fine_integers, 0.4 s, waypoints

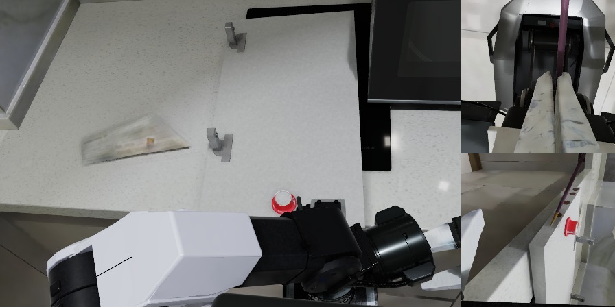R 233 -88 57, -20 92 -35, 9 37 93, 100. L 184 26 64, 19 0 -98, 4 -100 0, 4. Camera -13 12 696, 54 24 -81, 14 -97 -19
23285,-8835,5727,584,-24135,-16540,10038,18411,2602,6370,-31263,-689,-2987,443

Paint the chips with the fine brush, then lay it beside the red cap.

23283,-8831,5727,562,-24128,-16537,10095,19040,5851,11953,-31471,-532,-233,0
